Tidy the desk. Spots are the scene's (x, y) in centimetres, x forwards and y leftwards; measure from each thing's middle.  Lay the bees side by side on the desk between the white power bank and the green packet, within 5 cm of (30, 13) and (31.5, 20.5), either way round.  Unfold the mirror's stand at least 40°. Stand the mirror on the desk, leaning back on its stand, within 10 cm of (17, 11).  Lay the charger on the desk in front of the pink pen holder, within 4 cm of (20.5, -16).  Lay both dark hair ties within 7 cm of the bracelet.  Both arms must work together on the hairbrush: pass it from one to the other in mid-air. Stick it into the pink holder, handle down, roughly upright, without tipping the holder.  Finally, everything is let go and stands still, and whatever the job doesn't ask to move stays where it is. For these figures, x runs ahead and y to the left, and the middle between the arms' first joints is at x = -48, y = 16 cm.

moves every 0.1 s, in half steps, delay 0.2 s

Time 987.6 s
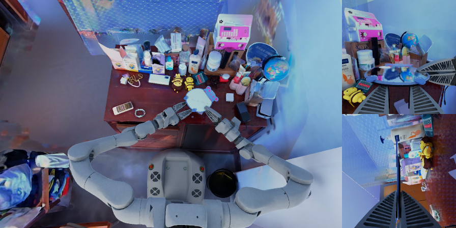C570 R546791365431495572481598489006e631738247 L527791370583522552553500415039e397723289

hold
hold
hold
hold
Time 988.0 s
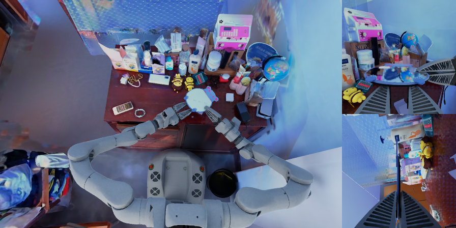C570 R546791365431495572481598489006e631738247 L527791370583522552553500415035e397723289

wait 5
L498502502502500500512
L498506500504502502512
L500504498504502502515
L504504494502502500509
L506504492500502500505
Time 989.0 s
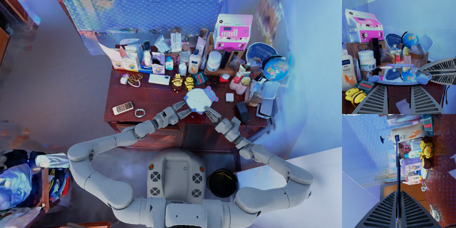C570 R546791365431495572481598489006e631738247 L526790371582521552553501415047e397723289

L508504490
L507504488
L507504488
L507504488
L507504488
L507504488
L508504490
L508504490
L508504490
L508504490
L508502492
L506502492
L506502492
L506502494
L504502494
L504502494
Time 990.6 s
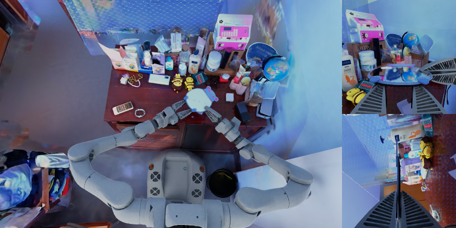C570 R546791365431495572482598489006e631738247 L526791371582521553554502416053e397723289

L504502494
L504502494
L504502494
L504502494
L504502496
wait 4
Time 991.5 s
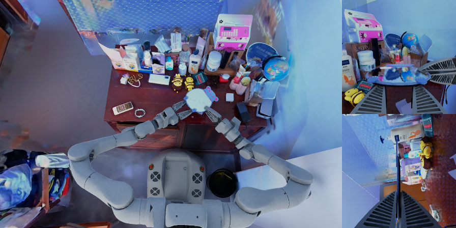C570 R546791365431495572482598489006e631738247 L526791371583521552553502415053e397724289

L500500500502500502500
L498500500504502502500
hold
L498500504
L498498504
L496498504
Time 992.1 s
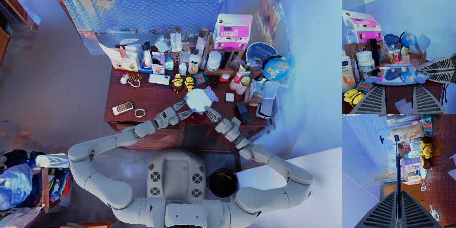C570 R546792365431495572482598489006e631738247 L527791370583521551552503415054e397723289

L496498504
L496498504
L496498504
L496498504
L496500504
L498500504
L498500504
L496500504
L496500504
L496500506500498504500
L496500506498498506500
L496500506
L498498508
L498498508
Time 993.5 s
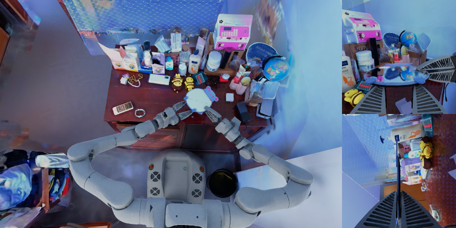C570 R546791365431495572482598489006e631738247 L527791370583523551552505414054e397723289

L498498506
L496500506
L496500506
L496500506
L496500506
L496500506
L496500506
L498500506
L498500504
L498498504
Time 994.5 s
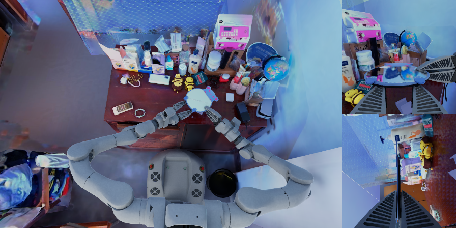C570 R546791365431495572481598489006e631738247 L527791370583524551552504415054e397722289

L498498504
L498498504
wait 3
L498500502502500500495
L498500502500500500495
L500500500500500500495
L502500498500500500495
L502500498500500500495
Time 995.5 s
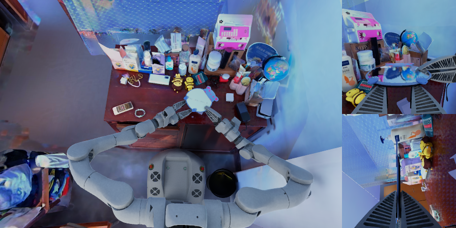C570 R546791365431495572481598489006e631738247 L526790371582524552552504415048e397722289

L502500498500502500495
L502500498500500500495
L502500498500500500495
L502500500500500500495
